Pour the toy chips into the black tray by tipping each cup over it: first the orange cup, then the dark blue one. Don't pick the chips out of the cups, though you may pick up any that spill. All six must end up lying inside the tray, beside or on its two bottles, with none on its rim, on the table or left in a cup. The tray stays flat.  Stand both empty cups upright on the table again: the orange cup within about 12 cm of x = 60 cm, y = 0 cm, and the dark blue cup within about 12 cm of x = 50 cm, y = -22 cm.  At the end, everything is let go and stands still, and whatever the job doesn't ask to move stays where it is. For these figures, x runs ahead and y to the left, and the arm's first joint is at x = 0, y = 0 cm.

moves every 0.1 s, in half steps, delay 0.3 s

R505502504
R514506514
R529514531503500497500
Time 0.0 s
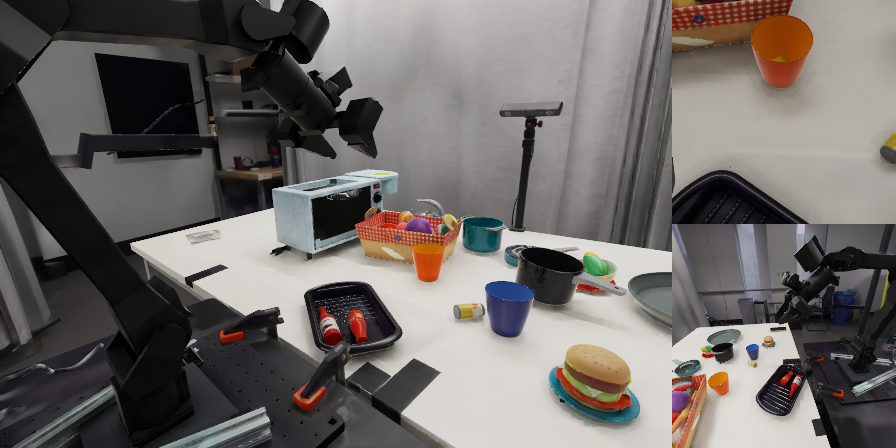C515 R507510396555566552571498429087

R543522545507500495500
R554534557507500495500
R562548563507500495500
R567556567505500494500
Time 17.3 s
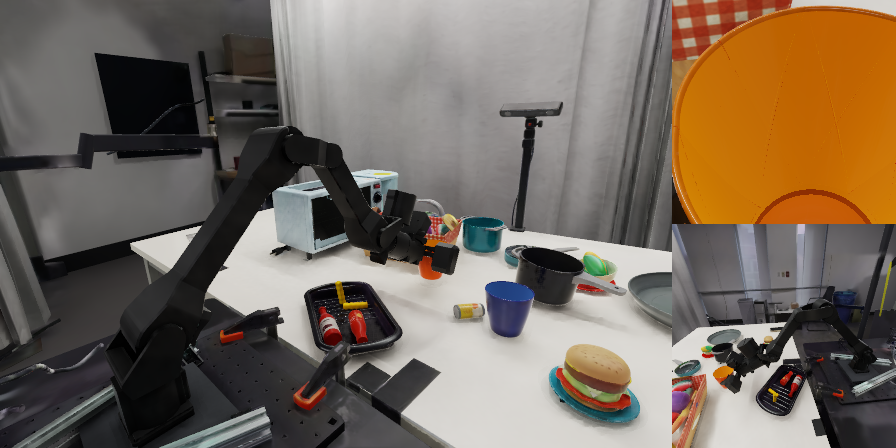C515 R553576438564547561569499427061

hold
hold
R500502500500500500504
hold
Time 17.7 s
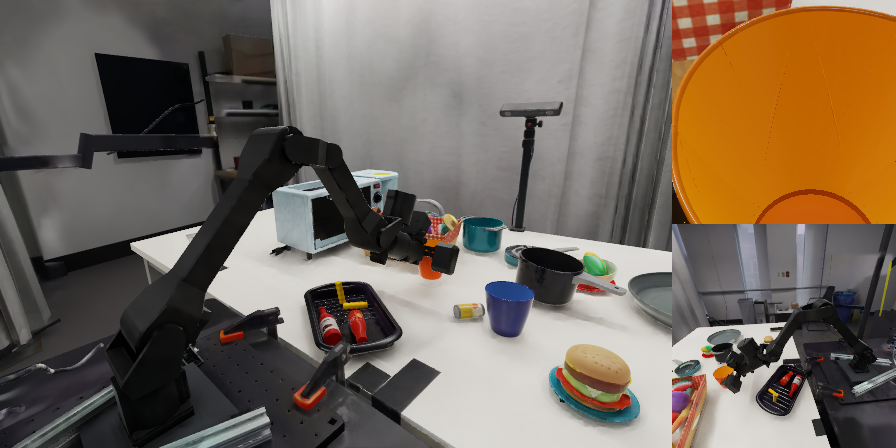C515 R553576438564547561569499427062

R499512502
R500532500500500500490
R499534502
R500520500
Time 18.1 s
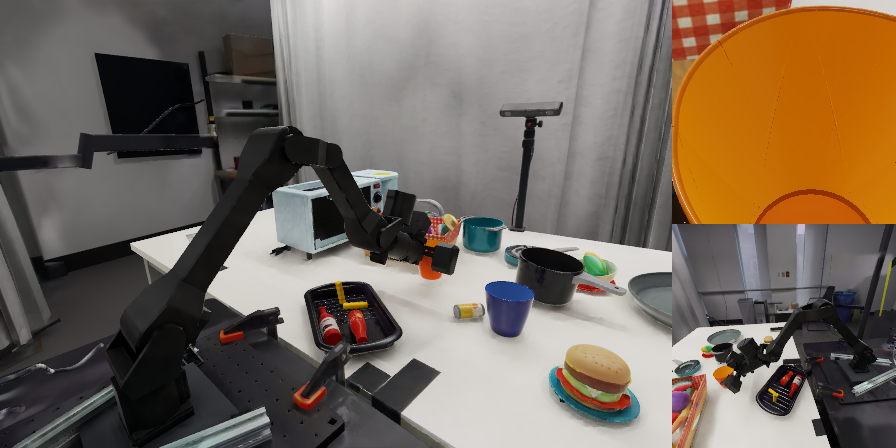C515 R553576438564547561569499427062

R500504500500500500504
hold
hold
R500504500500500500490
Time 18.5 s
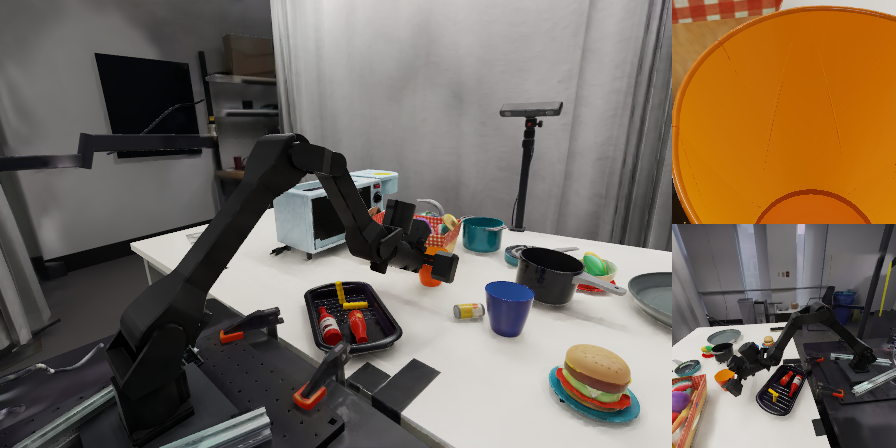C515 R553580438565546561569499427061

hold
R500502500500500500524
R500500500500500500525
R500500500500500500514
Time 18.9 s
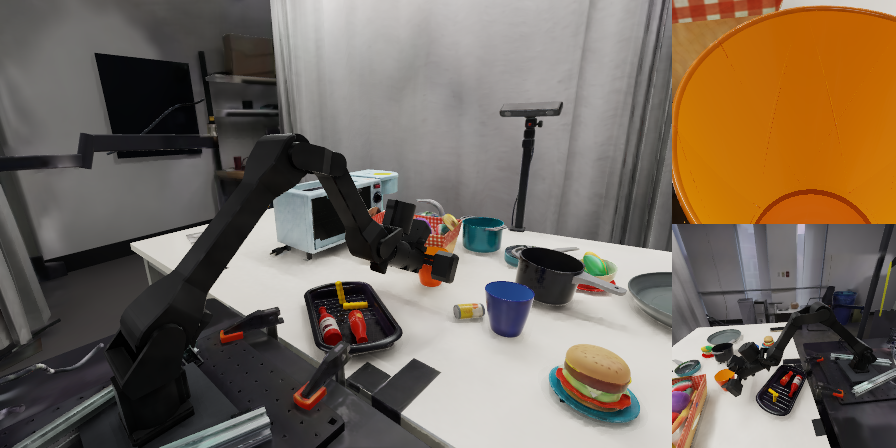C515 R553580438565546561569499427062

hold
hold
hold
hold
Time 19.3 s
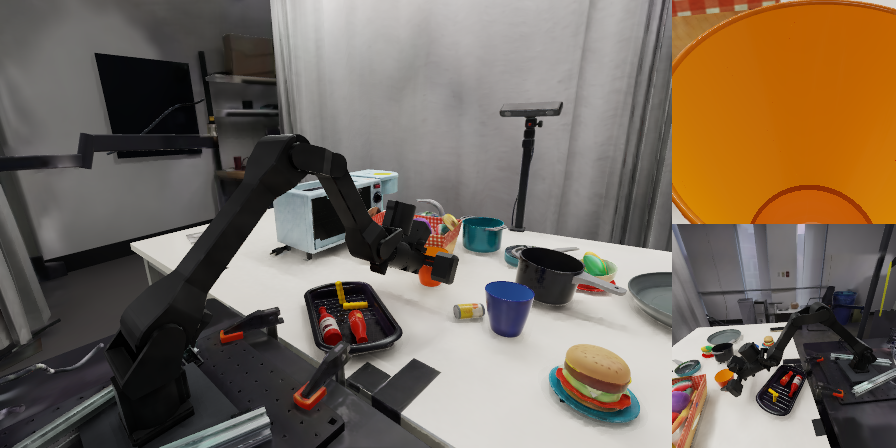C515 R553581438564546561569499427086

R497496495
R491490492
R486488489
R484484485
R483480483
R489484488
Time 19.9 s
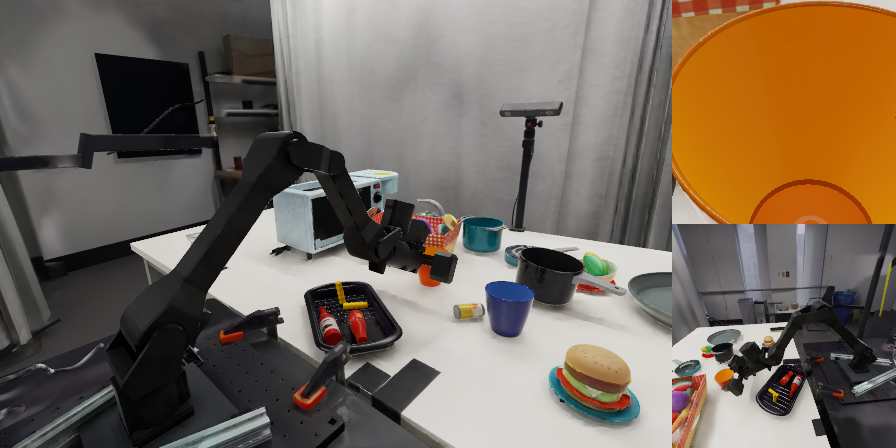C515 R552580437564546561569499427086

R489486488
R484482487
R483478486
R487486487
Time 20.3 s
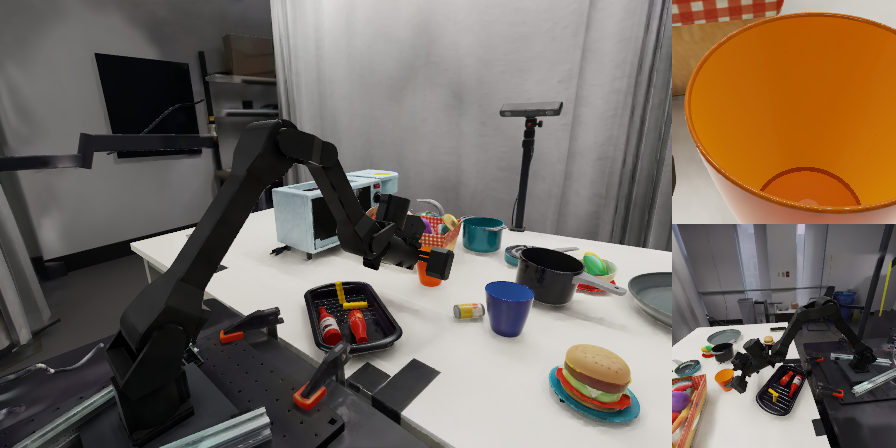C515 R549576435565546561569499427086

R489484488
R487480487
R487474487
R489484488
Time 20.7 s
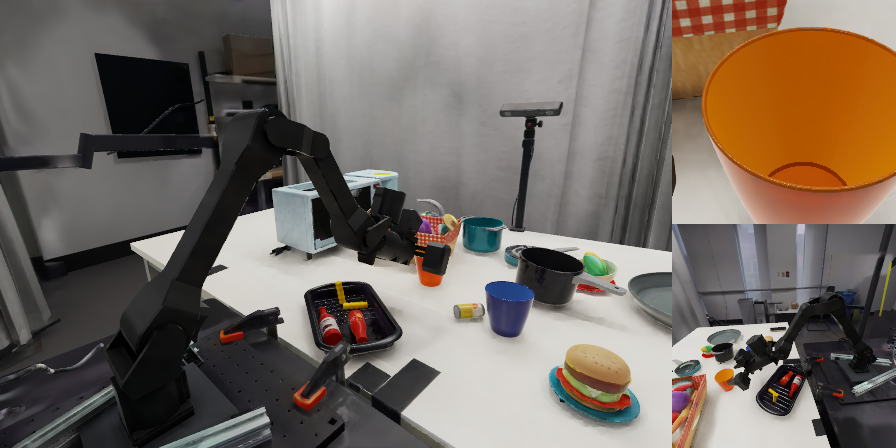C515 R546573432565546561569499427086

R495492496
hold
hold
hold
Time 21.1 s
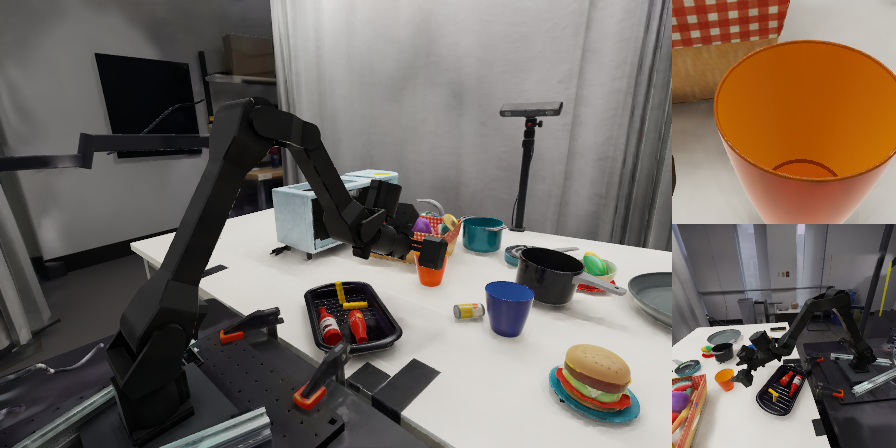C515 R544569430565546561569499427086

R515496471500506500500
R549492395500522500500
R574492310499540502500
R573492263500550500500
R548492279500548500500
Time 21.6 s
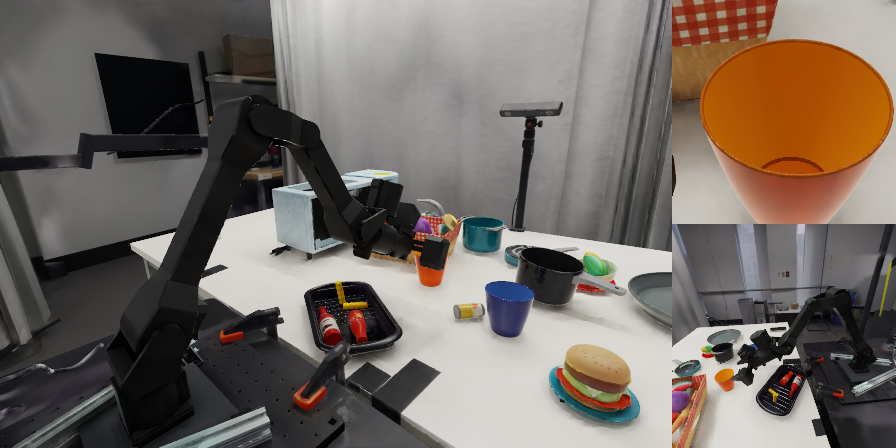C515 R546568426566546559566499425086

R521494350500532500500
R505496437500514500500
R500498487
hold
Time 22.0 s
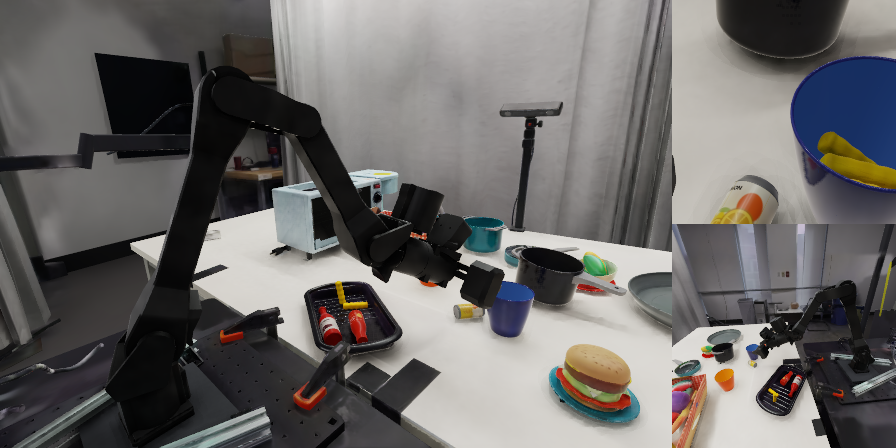C515 R558566384581546535540499408086

hold
hold
hold
R509508505
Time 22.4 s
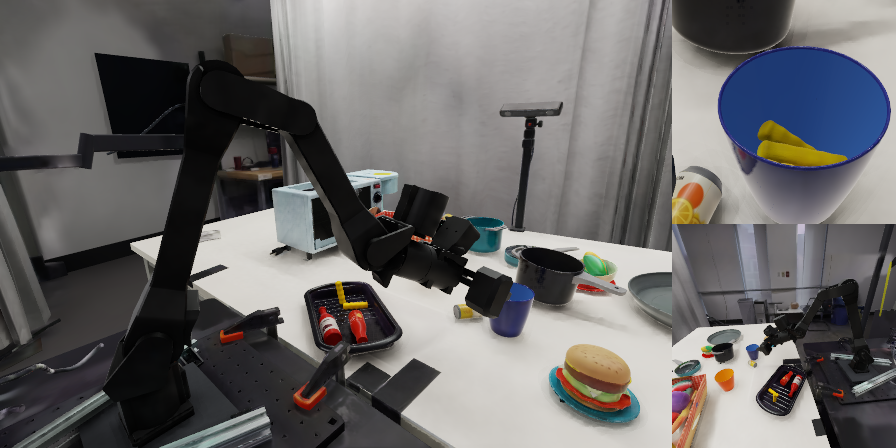C515 R559565379583546533537499407086

R534522515
R560546528
R573562531
R567564529
R543548520
R518520509
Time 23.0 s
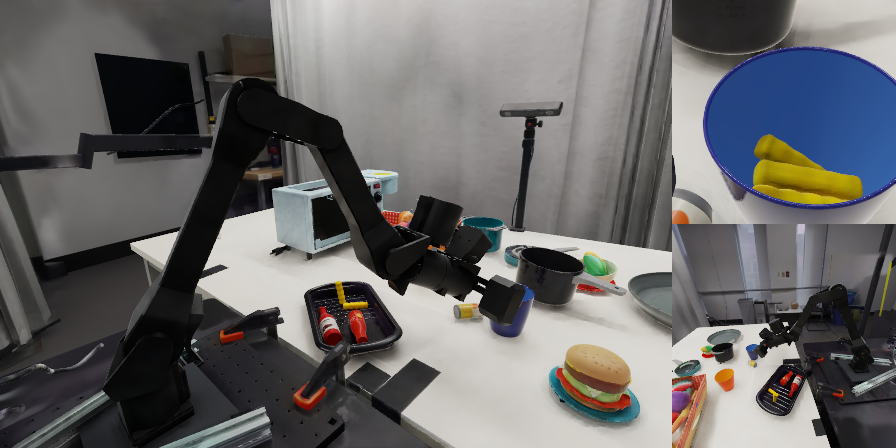C515 R567572383582546533537499407086

R504506501
hold
hold
hold
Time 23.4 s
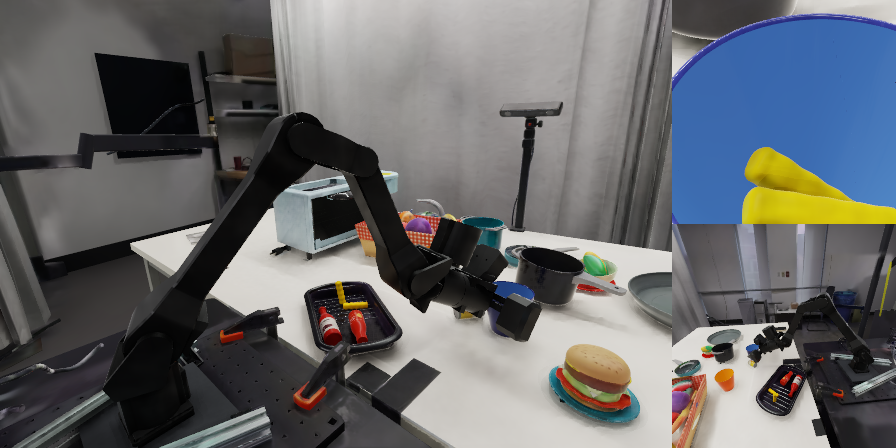C515 R573580386582547533537499407086

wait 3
R500498500500498500468
R499502502500498500468
R498502499500500500484
R497504500499500502494
R498500499499500502494
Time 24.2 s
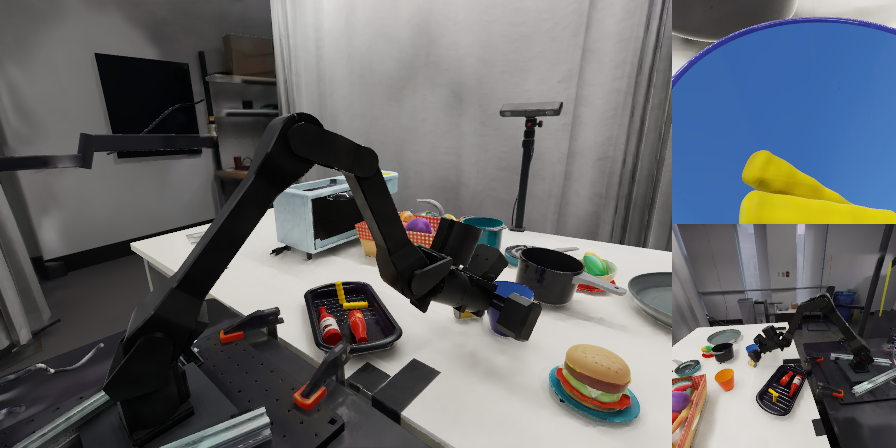C515 R574580386582546533538499407066

R501500498500500500493
R500496500
R499490502
R499478502
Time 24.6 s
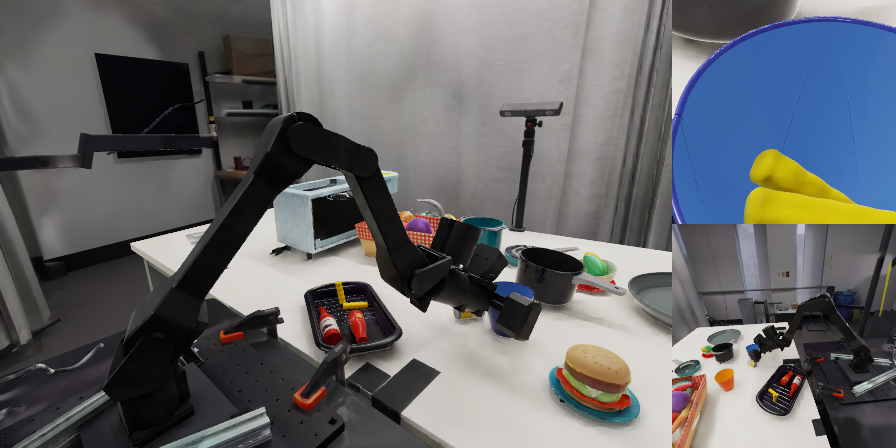C515 R573580386582546533538499407062

R500470500
R503466497
R502472501
R502470501
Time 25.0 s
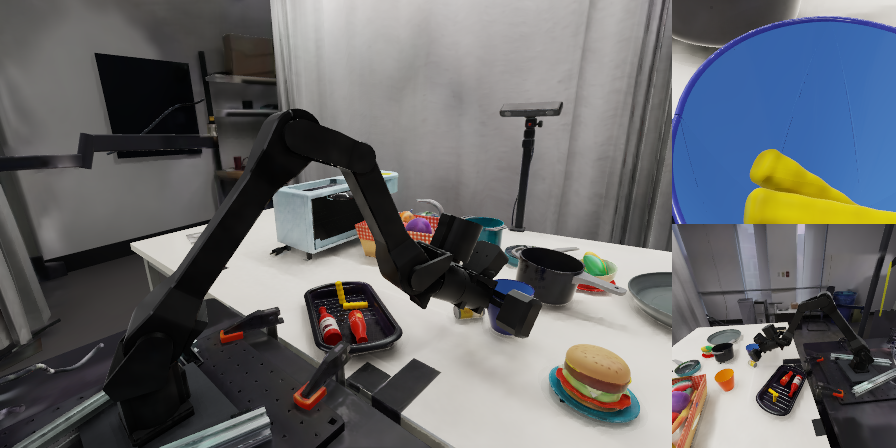C515 R573578386582547533538499407062

R502466501
R501464498
R500470500
R502482501
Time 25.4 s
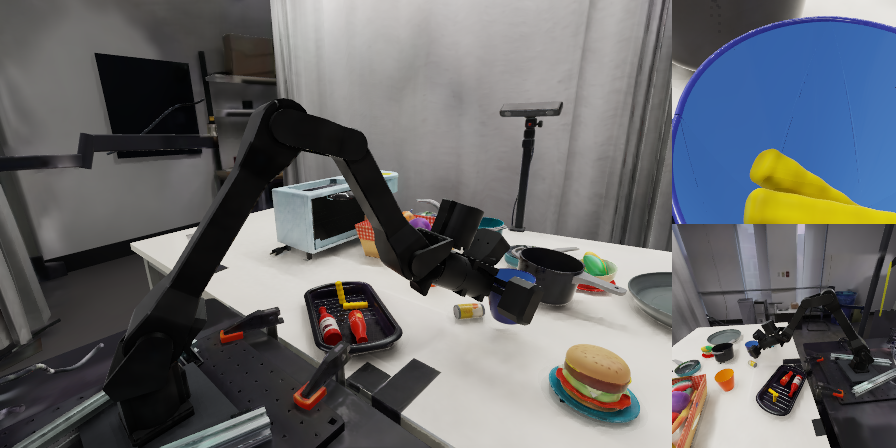C515 R574573386582547533538499407062

R502492501
R502492501
hold
hold
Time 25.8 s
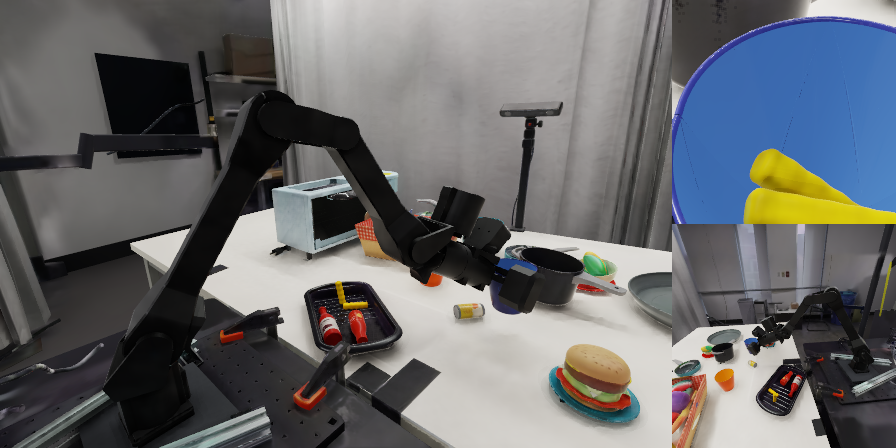C515 R574569386582547533538499407062

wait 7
R492500507496498499490
R474500520488488496490
R446500538479478491490
R416500556470468486504
R394500564464458481500
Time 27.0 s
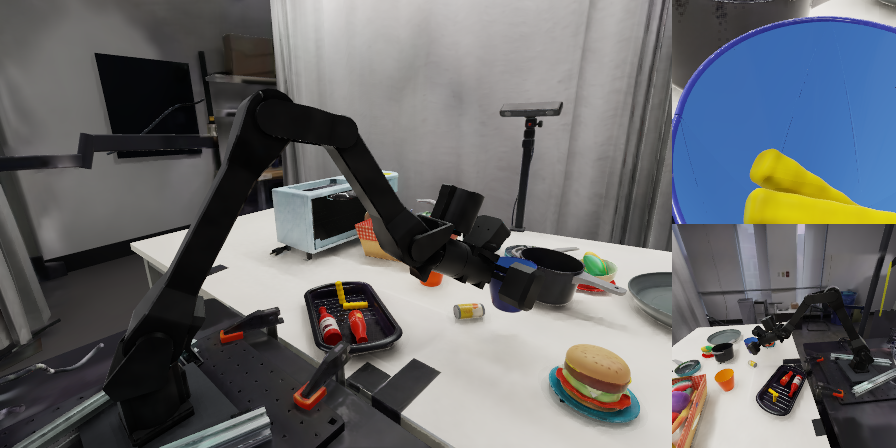C515 R573568387582547533539497408062

R378502561459452477500
R369502556457450473490
R366504548457450470490
R370504536461452469490
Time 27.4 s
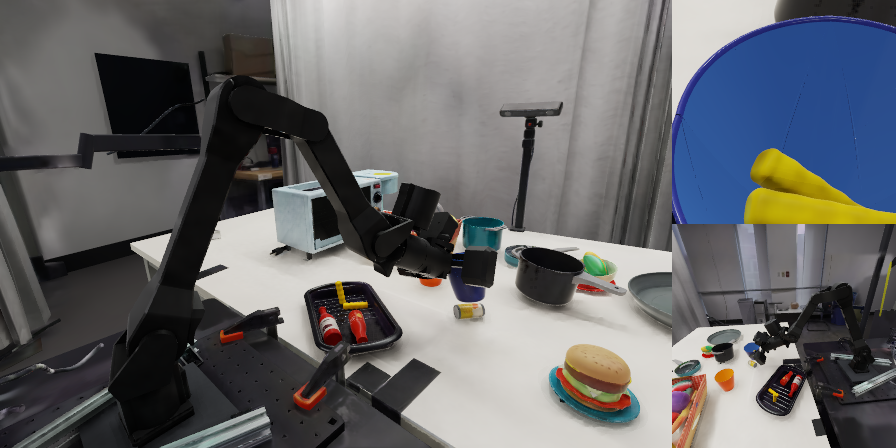C515 R555567398577547544559474424062

R380508524464456471504
R400504512472464475500
R424504505478472480500
R455502502487482487490
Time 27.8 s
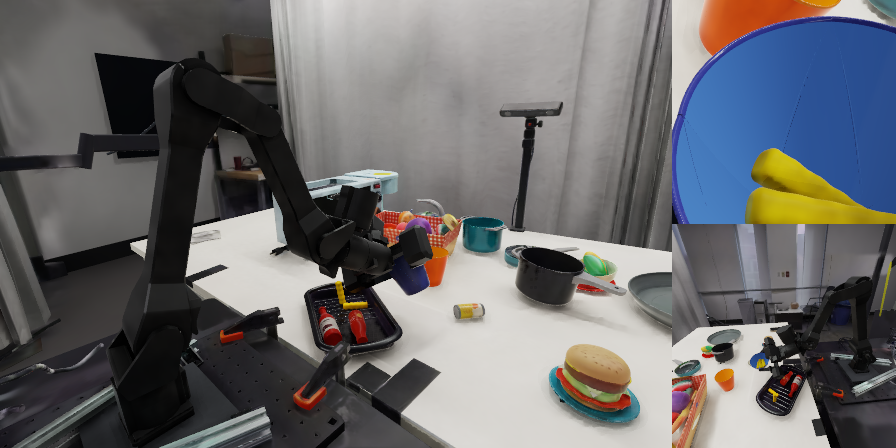C515 R529567407568546557572444460062

R482502501495494496490
hold
R500500500500500500504
hold
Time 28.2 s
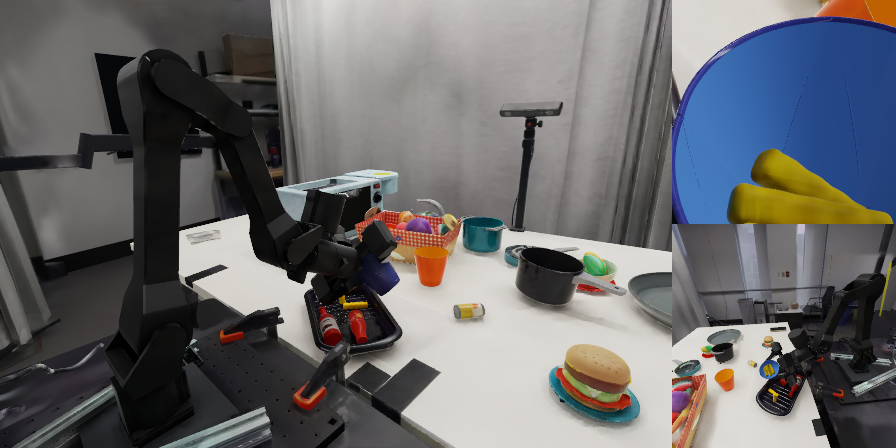C515 R516567408563546563570431481062

hold
R500500500500500500490
hold
R500500500481486479490
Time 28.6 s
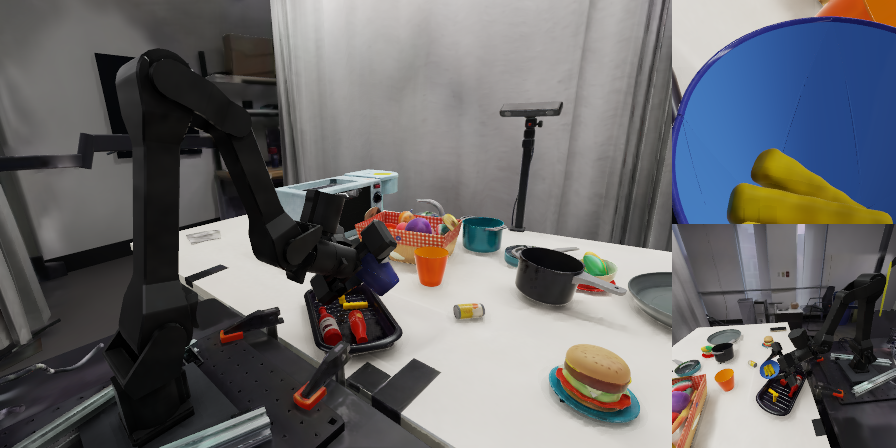C515 R516567408563546563570431480062

R500498503462474459504
R500502500441462442500
R501504498434458436500
R501502498432456432490
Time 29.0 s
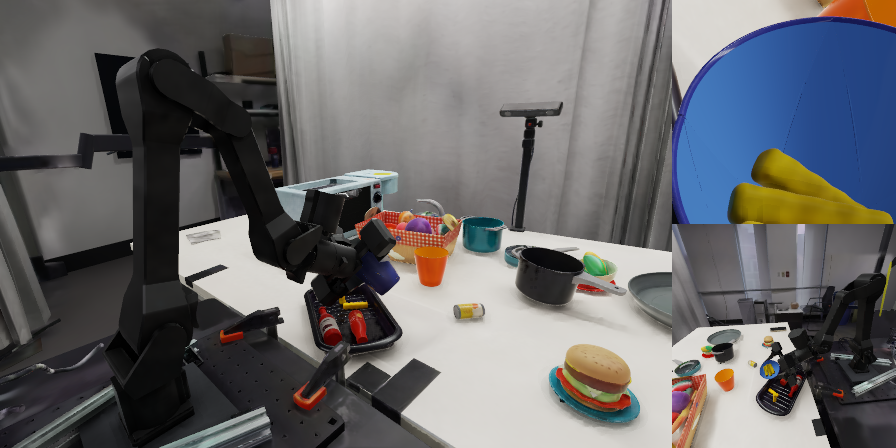C515 R516567408563546563565424490062

R500500500431454429490
R500500500441460439490
R501500498449466448504
R501500498459474459500
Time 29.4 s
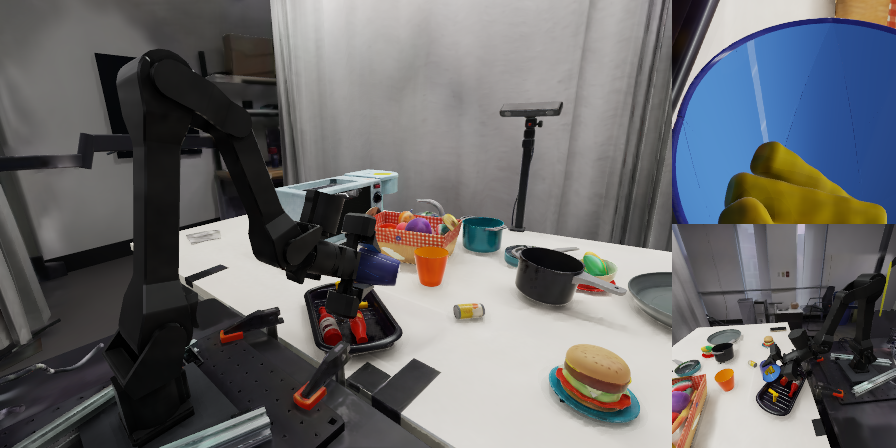C515 R516567408563546563521412543062

R501502498465478464500
R501500498467480468490
R500500500470480470490
R500502500475482474490
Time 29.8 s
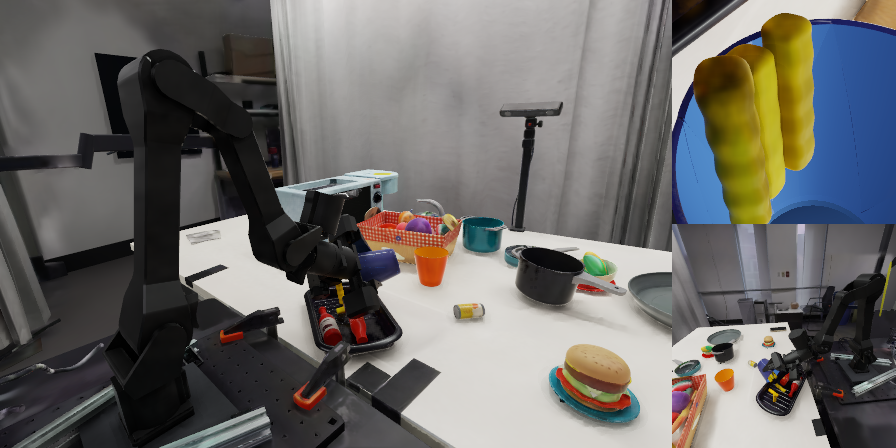C515 R516567408563545563480432570062

R502500501479486478504
R500502500486490486500
R500500500491494492500
R500502500507504508490
